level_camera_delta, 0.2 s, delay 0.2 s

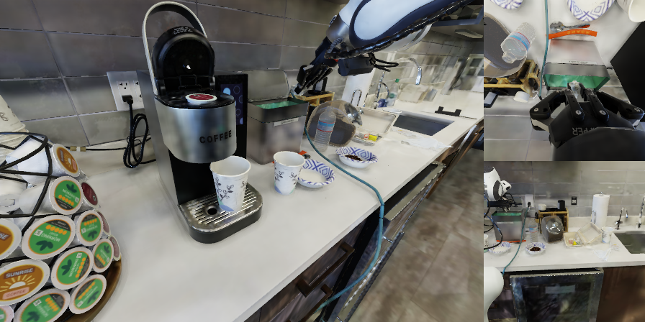R 204 107 683, -33 81 48, -82 1 -57, 26. Camera 379, 2 50 87, 100 -3 0

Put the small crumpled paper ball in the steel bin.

R450550554490502494474
